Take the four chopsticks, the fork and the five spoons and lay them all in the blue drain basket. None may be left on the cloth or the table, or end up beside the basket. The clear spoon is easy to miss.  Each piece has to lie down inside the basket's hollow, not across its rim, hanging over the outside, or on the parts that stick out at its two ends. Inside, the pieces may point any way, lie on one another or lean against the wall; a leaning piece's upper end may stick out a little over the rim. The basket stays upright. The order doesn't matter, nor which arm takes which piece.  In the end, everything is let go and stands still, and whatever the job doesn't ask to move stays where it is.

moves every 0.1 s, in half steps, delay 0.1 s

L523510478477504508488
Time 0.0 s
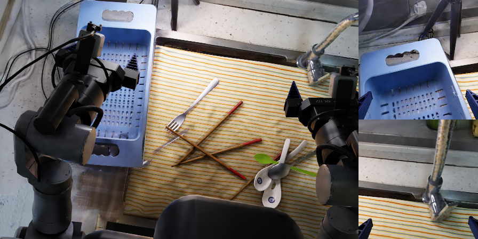C577 R566726320500557582600501499104e558723214 L458725340524555580595503470103e429723237

L544520456454508514488
L568516444444508517477e437434658
L574524435440502520482e353350702
L574538419439486526475e390310707
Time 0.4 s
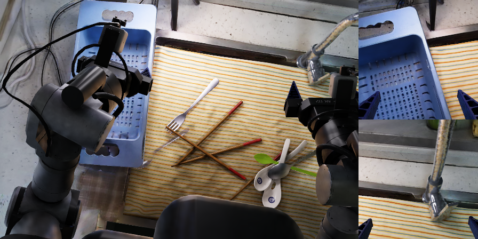C577 R566726320500557582600501499104e558723214 L469728331524578558594497466081e426716256

L575550401434470527483e469292694
L572554393443444524480e542330655
L566552398455422522488e587372613
L569548404472412515486e612412579
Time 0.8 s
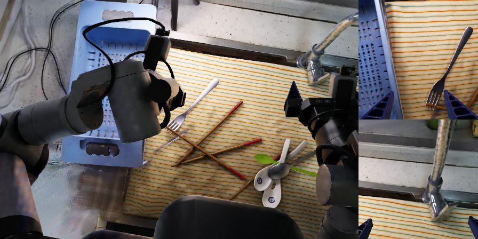C577 R566726320500557582600501499104e558723214 L485735315512594532598494481054e420692282

L575542411484408511492e626440552
L581540412491410508488e630462529
L583538415495414505492e630480511
L582534420496420503488e623494494
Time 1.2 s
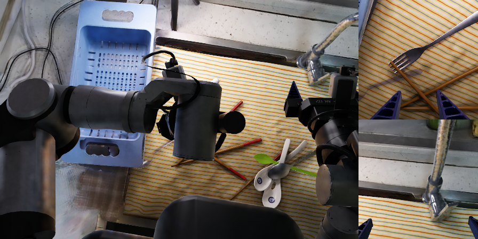C577 R566726320500557582600501499104e558723214 L499742299493597522593499537038e440683291

L577532429498428502492
L565528441498440500490
L558524446498446498493
L530514471498470500500e537494490
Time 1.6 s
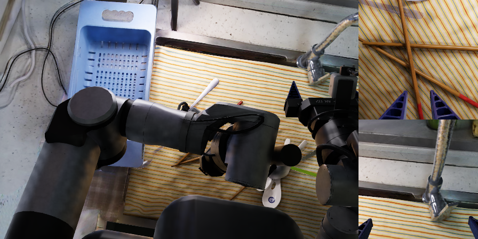C577 R566726320500557582600501499104e558723214 L515748285484598514563499578025e460684288

L509506490500494502500e512488502
L499500506
hold
hold
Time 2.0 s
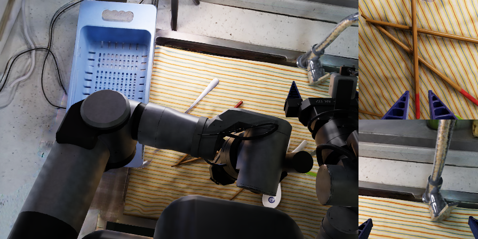C577 R566726320500557582600501499104e558723214 L517750282482598512557500582023e464684286

hold
L498526498
L497554494
L494562491498500500505
L497554494498500500505e498496502
L498540498e504482510
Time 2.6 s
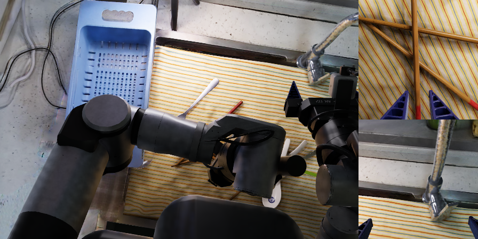C577 R566726320500557582600501499104e558723214 L517759281483598512557500582025e463687285

L495526507
L496512503
L500504500
hold
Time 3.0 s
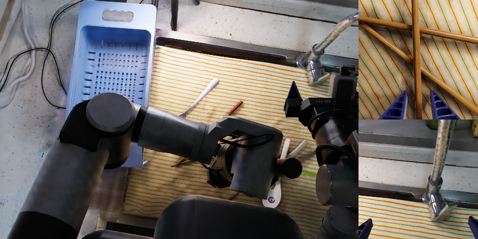C577 R566726320500557582600501499104e558723214 L516763281483598512557500582027e464685286

hold
L500502500498500500473
L500502500498500500473
L500502498500500500486
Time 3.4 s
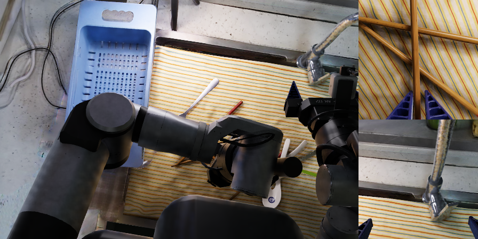C577 R566726320500557582600501499104e558723214 L517763282483598512557500582010e464685286

L499502496500500500495
L499502496500500500495
L499502496500500500495
L499470496
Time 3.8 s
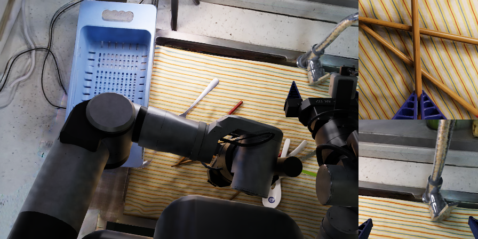C577 R566726320500557582600501499104e558723214 L517763282483598512556499583006e463684286

L499438496
L488416512500510498495
L471412523500518498495e468428538
L451432536502526500495e448424541
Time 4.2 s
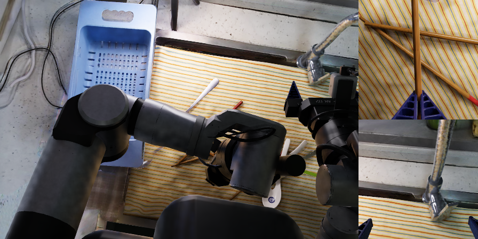C577 R566726320500557582600501499104e558723214 L514751282483598512560501580006e461679289

L442450544504534499495
L461478523500520500495
L491492506
hold
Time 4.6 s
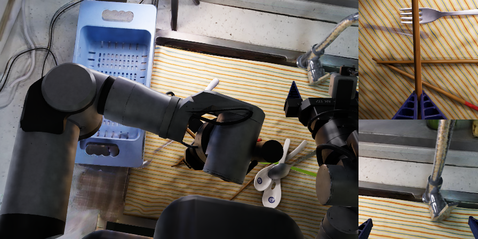C577 R566726320500557582600501499104e558723214 L506743288485598515571500570006e452669295

hold
hold
L468498517500518500495
L435498539500534500495
L406500558500546500495
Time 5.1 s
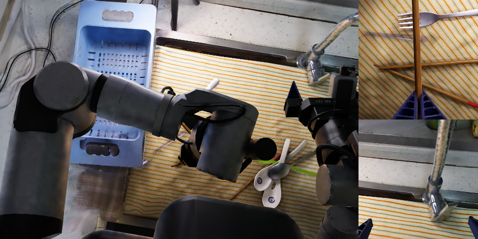C577 R566726320500557582600501499104e558723214 L502743291487598516578500563006e446668295

L393500564500556500495e370458499
L385500567500556500495e364458484
L385500565500556502495
L387510565500556500495
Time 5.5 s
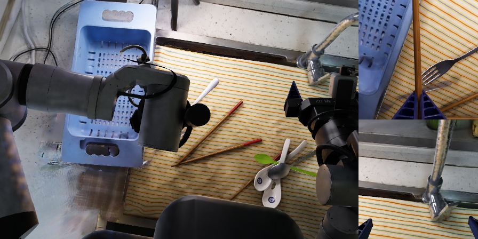C577 R566726320500557582600501499104e558723214 L480742305495598520597500525006e421661294

L389516565500554500495
L418552544500536502495
L452584526500518500495
L478594504496508501495e494558489
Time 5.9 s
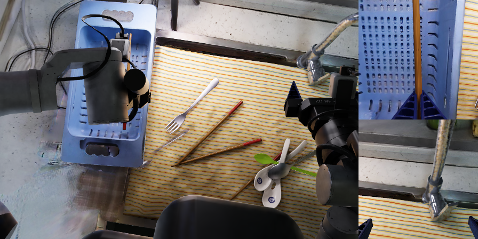C577 R566726320500557582600501499104e558723214 L463749317502598522600500492006e403659286

L490584500e505560495
L499562496
L496544499
L498522498500500500515
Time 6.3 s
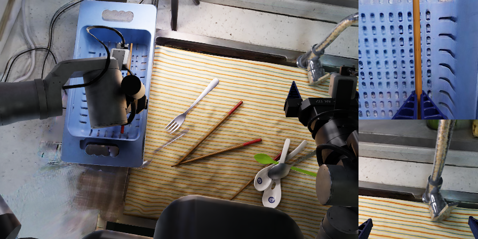C577 R566726320500557582600501499104e558723214 L461763317502598521599500490006e403668285

L500508498500500500515
L500502500500500500511
hold
hold
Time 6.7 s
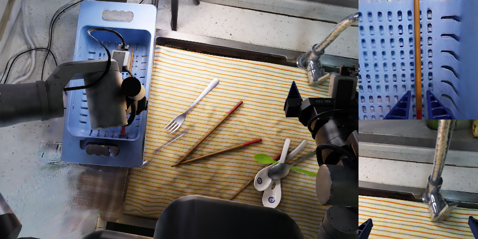C577 R566726320500557582600501499104e558723214 L461765317502598521599500490019e403669285

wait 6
L499460496
L499422492
L518384497504508499507
L535374492502516500507
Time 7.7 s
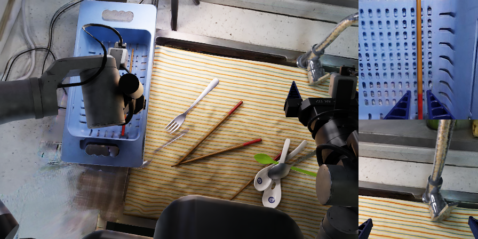C577 R566726320500557582600501499104e558723214 L460756315502598520599500489020e403665285

L585418500502542500505
L621470509504562499500e577524540
L638508504500566500500e598548541
L633520509500560498500
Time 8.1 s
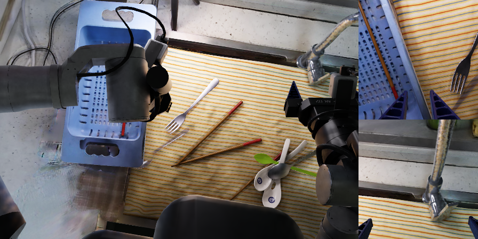C577 R566726320500557582600501499104e558723214 L480743314509598518590500456026e412662290

L611530510502544500500
L587534510502528500500
L543520505500512500500
L511504506
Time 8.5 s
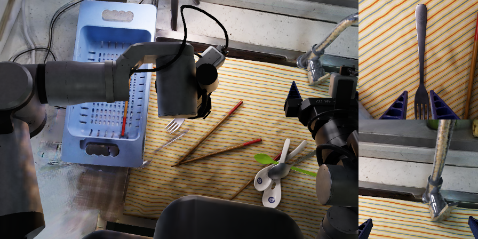C577 R566726320500557582600501499104e558723214 L500749315514598515573500432026e429669295

L499498506
L499498504
L501498504
L500498502
L500496502
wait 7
L500528500
L500556498
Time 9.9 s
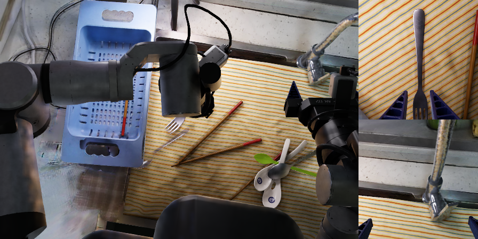C577 R566726320500557582600501499104e558723214 L501750316515598516573500432026e430670295

L499566492
L499556494
L500542498
L498532498
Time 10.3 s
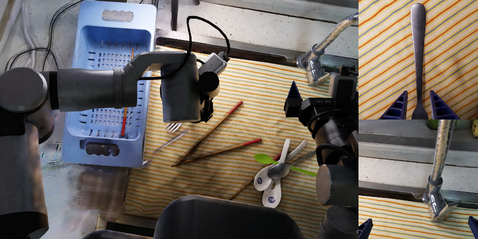C577 R566726320500557582600501499104e558723214 L501760315515598516573500432026e431675294

L500516500
L500508498
hold
hold
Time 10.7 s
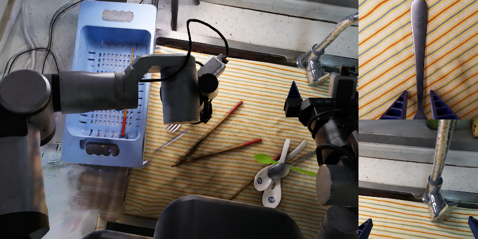C577 R566726320500557582600501499104e558723214 L501763315514598515573500432026e432676293

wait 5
L500502500500502500474
L500502500500502500474
L498502500500500502486
L498502500500498502494
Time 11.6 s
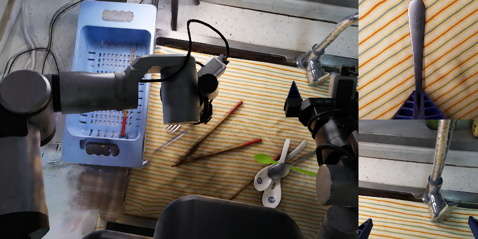C577 R566726320500557582600501499104e558723214 L502763315515598515573500431007e432676293

L498502500500498500494
L498502500500500500495
L498470498
L496438499
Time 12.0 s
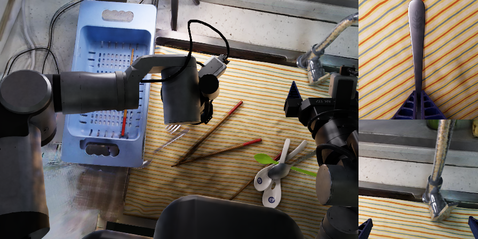C577 R566726320500557582600501499104e558723214 L501763315514598515573500432007e432675293

L483412509502492500495
L467410511502486500495
L445430513502480500495
L433448513500474500495
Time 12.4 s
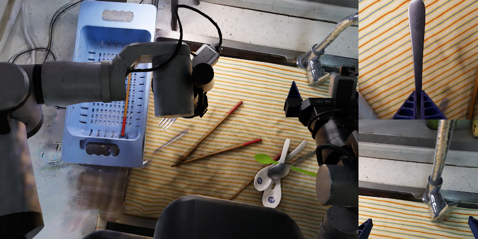C577 R566726320500557582600501499104e558723214 L496748316513598516578500438007e426668294

L455476507500484500495e462498490
L488492502e487510494
L501500494
hold
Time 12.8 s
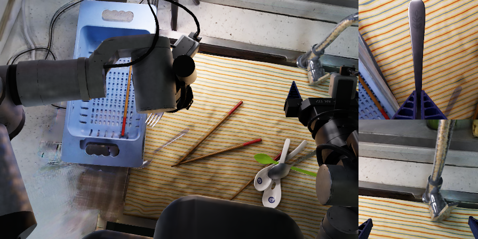C577 R566726320500557582600501499104e558723214 L489743318511598518584500445007e419666293

hold
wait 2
L464498506500486500495
L431498511500472500495
L396498519500460500495
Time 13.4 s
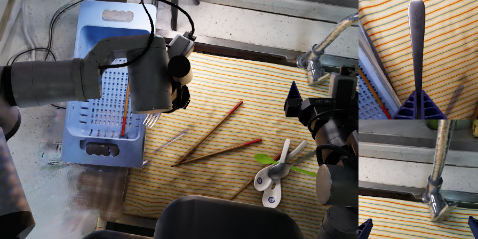C577 R566726320500557582600501499104e558723214 L484743318510598518587500451007e416666292

L384498519500454500495
L382516519500454500495
L393536515500458500495e436512456
L430566507498474500495e467538469
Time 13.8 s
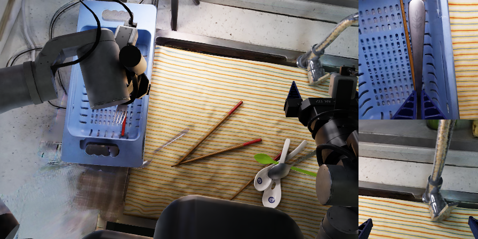C577 R566726320500557582600501499104e558723214 L461745322504598521598500481007e402664285

L468588503498488500495
L492588499
L495578497
L498556498
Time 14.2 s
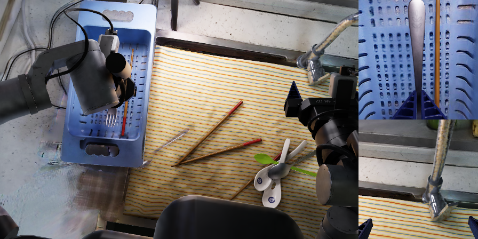C577 R566726320500557582600501499104e558723214 L455760323502598521599500489007e399672281

L498540498
L498520500500500500514
L500508500500500500514
L498502502500500500511
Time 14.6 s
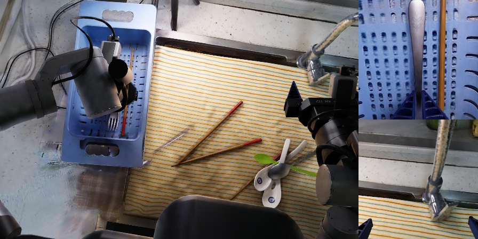C577 R566726320500557582600501499104e558723214 L455767323502598521599500490013e400676281

hold
hold
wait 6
L501462496
L501426492
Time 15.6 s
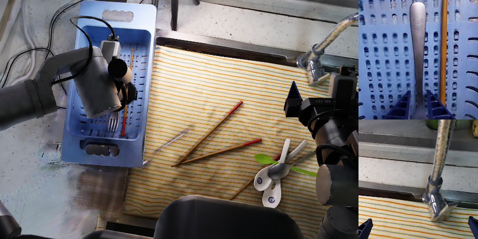C577 R566726320500557582600501499104e558723214 L454766322502598520599500490019e400674281

L507388495504502499506
L512374488502504500506
L557404476504522499505
L596442466504536499500e546510531
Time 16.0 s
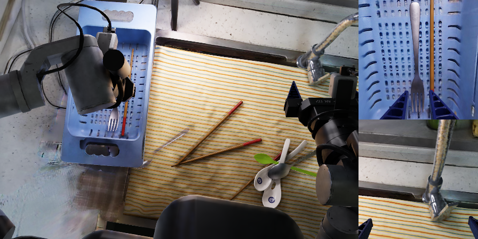C577 R566726320500557582600501499104e558723214 L457746320502598520599501487025e399666282

L622480454500544498500e571536539
L625498459502544498500
L625508457500544500500
L621510460500544502500
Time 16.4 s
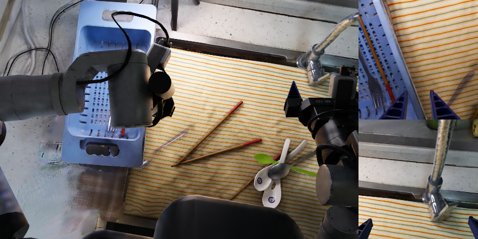C577 R566726320500557582600501499104e558723214 L481742311509598519591499458026e412671289

L619512462502540500500
L617518461502538500500
L598528468500528502500
L579534477500518502500
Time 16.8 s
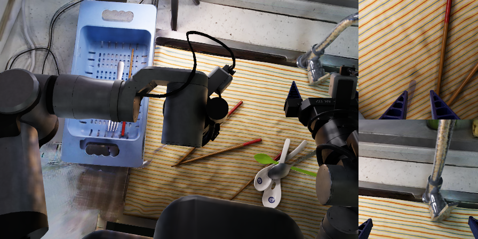C577 R566726320500557582600501499104e558723214 L506746302514598515575500433026e432675294

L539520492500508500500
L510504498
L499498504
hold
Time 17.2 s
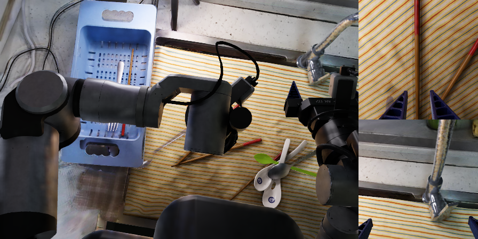C577 R566726320500557582600501499104e558723214 L513750299515598514570500429026e440678293

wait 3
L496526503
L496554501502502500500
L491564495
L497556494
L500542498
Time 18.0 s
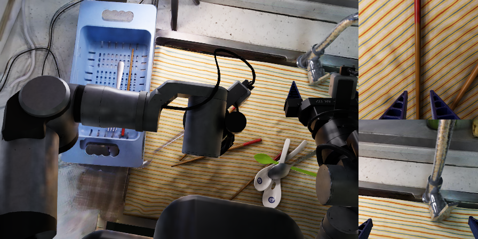C577 R566726320500557582600501499104e558723214 L513758300515598515570500429026e440681292

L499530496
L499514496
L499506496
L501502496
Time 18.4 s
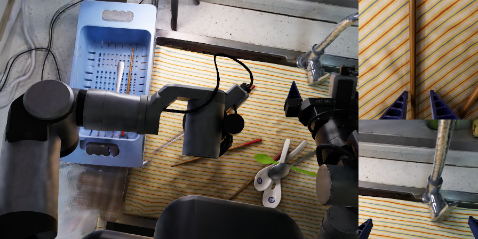C577 R566726320500557582600501499104e558723214 L512763300515598515570500429026e440684291

L501502496
L501502496
L500502498
L500502498
L500502498
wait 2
L500502498498502500474
L500502498498502500474
L500502500500500502486
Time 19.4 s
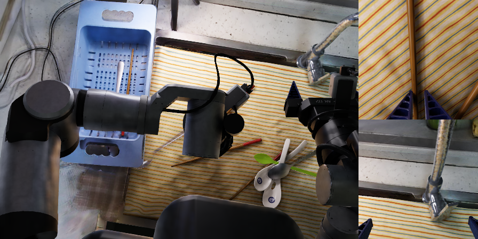C577 R566726320500557582600501499104e558723214 L513763300516598514569500428010e440684291

hold
hold
hold
L496468501
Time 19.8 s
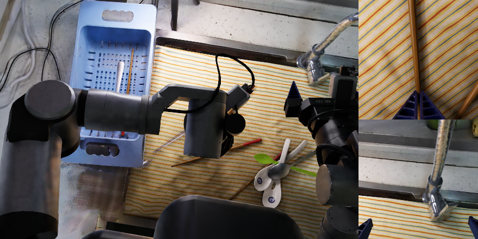C577 R566726320500557582600501499104e558723214 L513763300515598515569500428005e440683291

L496436501
L486412510502496498496
L468412513502492498496
L447432521502490500496
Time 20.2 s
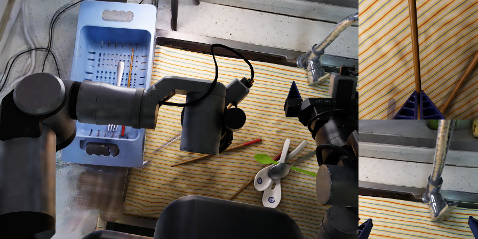C577 R566726320500557582600501499104e558723214 L510751300514598514571500430005e437678293

L435450523502488500496
L456476513500492500496
L488492502
hold
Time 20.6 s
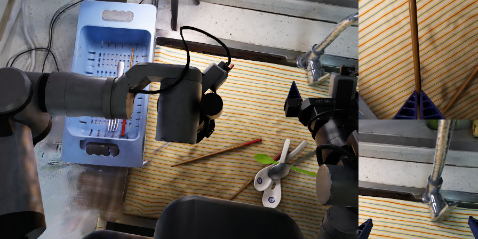C577 R566726320500557582600501499104e558723214 L500743304513598516576500435005e428673294

hold
hold
L469498509500494500496
L438498518500488500496
L404500530500480500496
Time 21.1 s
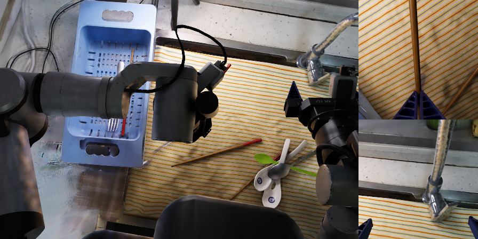C577 R566726320500557582600501499104e558723214 L496743305513598516577500436005e424672293

L389498530500478500496
L380498534500476500496
L384498533500478500496
L384510533500478500496e419490448
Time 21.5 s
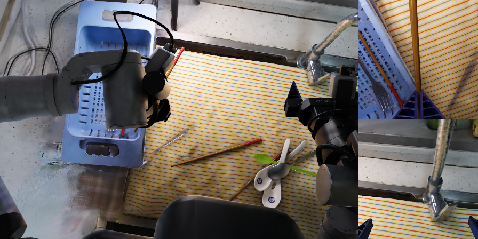C577 R566726320500557582600501499104e558723214 L474742312511598518586500449005e406669286

L388522533500478500496e428496447
L422554521500484500496
L456578513500490502496
L482582499
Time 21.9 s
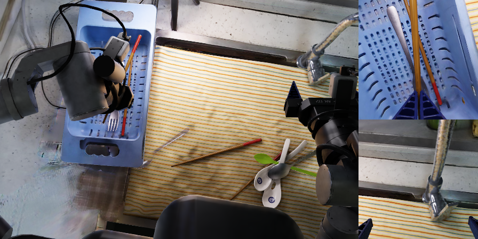C577 R566726320500557582600501499104e558723214 L456749318509598520592500460005e394669278

L493572497
L497552496
L497538496
L498518500500500500515
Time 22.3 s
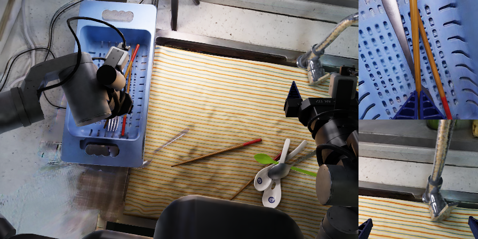C577 R566726320500557582600501499104e558723214 L455762318508598519592500461005e395675277

L498508498500500500515
L496502501500500500511
hold
hold
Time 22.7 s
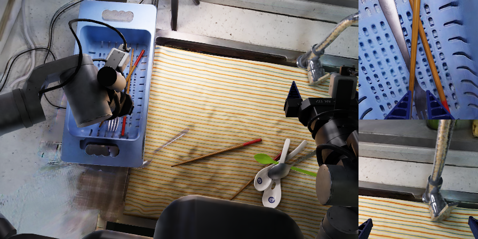C577 R566726320500557582600501499104e558723214 L455764318508598519592500461018e395676277

L496502501
L496502501
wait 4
L497462496
L495422493
L518388489506508497508
